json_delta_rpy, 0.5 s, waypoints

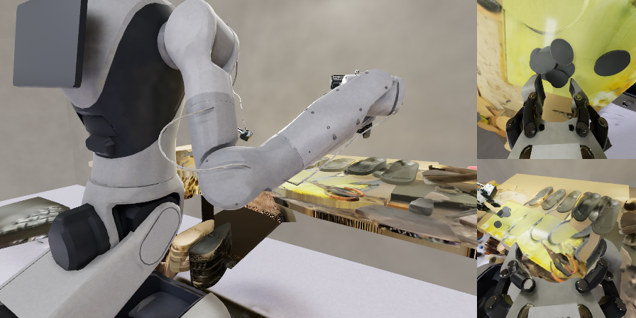R 352 -444 193, 88 37 -30, 37 -93 -5, 126. L 492 35 36, 25 -20 -95, -95 -27 -19, 48. Camera -410 -588 235, 83 54 -17, 54 -84 -1

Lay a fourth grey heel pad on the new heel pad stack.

{"left": {"position": {"x": 1.7, "y": 1.0, "z": -11.5}, "rotation": {"roll": -0.1, "pitch": 0.0, "yaw": 0.2}, "grip": 0.39}}
